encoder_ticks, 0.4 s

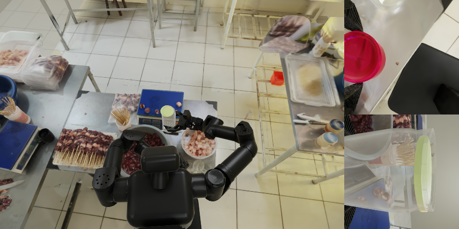R joints 99 -129 -64 -95 -71 -20 16, 502 -21 199, 35 89 -29, 93 -36 0, 90. L joints -72 1 -118 -117 -14 59 -66, 193 -100 19, 1 -1 -100, -43 90 -1, 85. Camera -180 -44 1427, 51 -2 -86, -6 -100 -1
3178,586,1319,963,1246,1818,2228,90,1227,2059,708,718,1889,2722,1292,85

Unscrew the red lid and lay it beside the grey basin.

3178,586,1319,963,1246,1818,2228,49,1257,2062,706,743,1865,2706,1281,95
